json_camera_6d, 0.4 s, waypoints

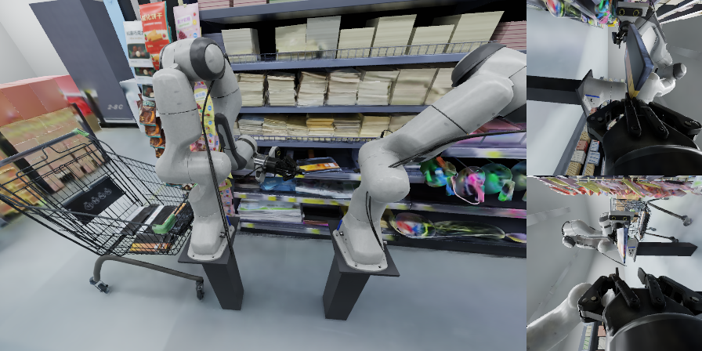R 430 -42 863, -97 18 -15, 6 81 58, 48. L 172 -16 839, 91 22 -36, -3 -83 -56, 8. Camera 689, -6 -81 -58
{"right": {"position": [0.430, -0.042, 0.863], "rotation": [-0.229, -0.557, 0.798, 0.059, 0.810, 0.583], "gripper": 0.048}, "left": {"position": [0.172, -0.016, 0.839], "rotation": [0.419, -0.521, 0.744, -0.026, -0.826, -0.564], "gripper": 0.008}}

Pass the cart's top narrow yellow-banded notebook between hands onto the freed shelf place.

{"right": {"position": [0.430, -0.042, 0.863], "rotation": [-0.230, -0.558, 0.797, 0.057, 0.810, 0.584], "gripper": 0.048}, "left": {"position": [0.200, 0.002, 0.827], "rotation": [0.434, -0.544, 0.718, -0.053, -0.811, -0.583], "gripper": 0.000}}
